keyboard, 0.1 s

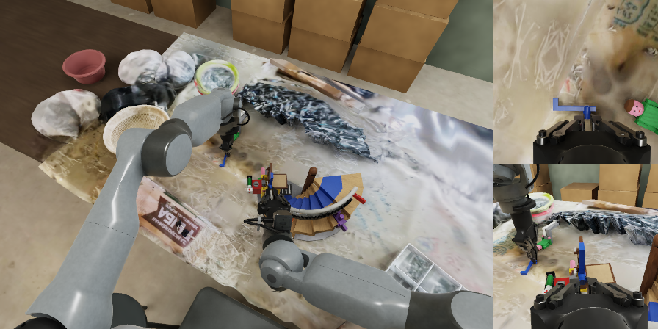R 74 814 419, -2 50 87, 100 5 0, 12. L -69 935 627, -1 100 3, 15 -3 99, 11. Camera 949, 0 85 53, 100 0 0

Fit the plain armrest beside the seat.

R> x12 L> r6 x11
